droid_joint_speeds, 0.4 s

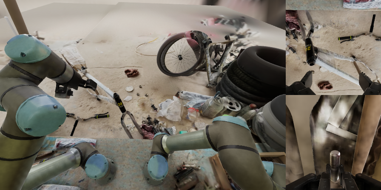R joints -16 -56 89 -144 -80 -16, -24 -949 238, 9 -38 -92, 100 7 7, 18. L joints 58 -130 91 -74 -77 -27, 293 222 681, 45 0 -89, 2 100 1, 87. Camera -106 -68 1088, 67 -1 -74, 1 -100 3

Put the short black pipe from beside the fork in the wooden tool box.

[0.00, 0.00, 0.01, -0.01, 0.00, 0.00, 0.60, 0.00, 0.00, 0.00, 0.00, 0.00, 0.00, 0.00]
